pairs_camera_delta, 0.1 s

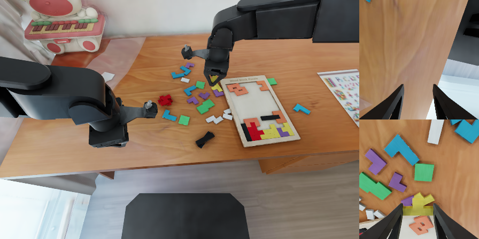R 112 -139 540, 1 52 86, 19 -84 51, 43. L -149 44 403, 1 50 87, 24 84 -48, 41. Base. Camera 449, 0 -50 -87

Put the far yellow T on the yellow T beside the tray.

R: position x=+4 y=+0 z=-3 rotation rx=-0.1 ry=-4.2 rz=-6.4 grip=-7 | L: position x=+0 y=+0 z=+0 grip=+2 | base forward=+0 left=+0 turn_left=+0.0
